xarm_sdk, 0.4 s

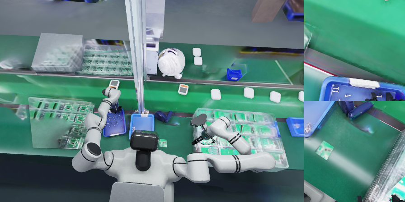R 226 -311 179, 13 9 -99, 57 -82 0, 60. L 464 260 28, 15 7 -99, 40 -91 0, 22. Camera -197 -40 1251, 54 3 -84, 8 -100 2
right.set_servo_cartesian([226.1, -311.1, 178.6, -179.9, -9.0, 34.9])
right.set_gripper_position(820)
left.set_servo_cartesian([463.7, 260.1, 27.8, -179.8, -9.2, 23.8])
left.set_gripper_position(297)

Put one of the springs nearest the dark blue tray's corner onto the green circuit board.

right.set_servo_cartesian([226.3, -311.0, 178.5, -179.9, -9.0, 34.9])
left.set_servo_cartesian([464.0, 260.3, 20.9, -179.9, -9.0, 23.9])
left.set_gripper_position(287)
